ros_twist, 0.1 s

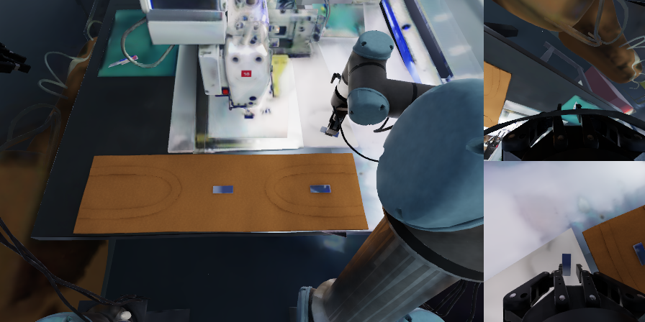R 547 -287 43, 0 0 -100, -91 41 0, 33. L 671 599 188, 33 -47 -82, 82 58 0, 36. Camera 69 0 753, 46 -1 -89, -1 -100 1

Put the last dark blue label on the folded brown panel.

right_twist: {linear: {x: -0.003, y: 0.002, z: 0.003}, angular: {x: 0.00, y: 0.00, z: 0.00}}
right_gripper: {position: 0.033}
left_twist: {linear: {x: 0.000, y: 0.000, z: 0.000}, angular: {x: 0.00, y: 0.00, z: 0.00}}
left_gripper: {position: 0.036}
